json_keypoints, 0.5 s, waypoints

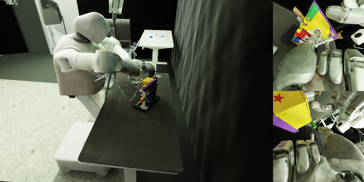R 476 83 250, -2 62 -78, -99 -10 -5, 29, tips -52 -76 196, -49 -112 195, -28 -79 96, -7 -84 89, 10 -90 78. L 421 42 191, 83 -54 -14, -54 -84 4, 25, tips -43 77 194, -41 109 193, -25 77 97, -6 79 93, 13 85 83. Camera 473 -1095 816, -6 84 -53, 100 7 0
{"right": {"points": [478.6, 7.8, 343.4, 499.9, 85.1, 250.8, 451.5, 80.2, 248.4], "thumb": [-51.9, -76.0, 195.8], "index": [-49.2, -111.9, 194.8], "middle": [-27.6, -79.5, 96.2], "ring": [-7.1, -83.6, 89.0], "little": [10.0, -90.1, 78.5]}, "left": {"points": [321.0, 106.9, 207.3, 408.7, 23.5, 191.8, 432.9, 61.4, 189.8], "thumb": [-42.9, 76.8, 193.7], "index": [-41.2, 108.8, 193.0], "middle": [-25.5, 77.0, 97.0], "ring": [-6.1, 78.6, 92.7], "little": [13.0, 84.7, 83.5]}}

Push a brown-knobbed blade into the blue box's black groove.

{"right": {"points": [478.8, 7.7, 342.8, 501.2, 85.1, 250.3, 450.7, 79.9, 247.8], "thumb": [-51.8, -76.2, 195.7], "index": [-49.2, -111.7, 194.8], "ring": [-7.1, -83.7, 88.9]}, "left": {"points": [306.5, 129.1, 205.4, 393.9, 44.8, 189.6, 419.7, 85.9, 187.7], "thumb": [-42.6, 77.5, 193.4], "index": [-41.1, 108.3, 192.8], "ring": [-6.1, 78.6, 92.8], "little": [12.9, 84.9, 83.3]}}
